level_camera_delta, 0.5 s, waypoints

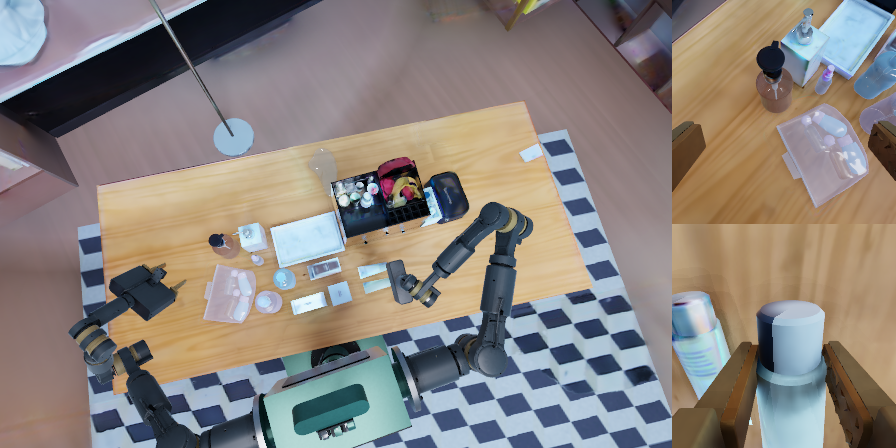R 206 1416 99, -2 100 9, 24 9 -97, 25. L -484 1134 98, 39 77 51, 80 0 -60, 72. Camera 1475, 0 98 22, 100 0 0

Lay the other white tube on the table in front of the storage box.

R500529498501500500490 L498499500500499500500
